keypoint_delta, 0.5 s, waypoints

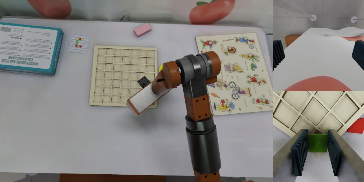R 53 621 132, -5 100 7, 79 0 61, 23. L -571 306 -68, -2 100 -1, 0 1 100, 88. Camera 656, 2 97 24, 100 -2 0

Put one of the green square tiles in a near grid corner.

R503507498502501504495501498 L500498502
